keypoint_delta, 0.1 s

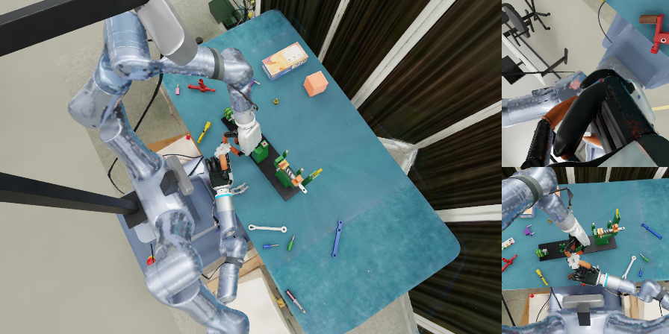R -93 776 242, 42 -70 58, -11 60 79, 63, tips -43 83 126, -59 135 143, -43 77 79, -57 76 66, -73 78 56. L -80 779 266, -83 55 -11, 52 68 -51, 9, tips 11 98 112, 34 114 138, 30 83 80, 44 81 69, 59 84 56. Camera 1051, 0 97 24, 100 0 0

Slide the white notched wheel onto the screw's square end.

R500501500495528536505473464 L500500499505506494496494503t500500500i500501501
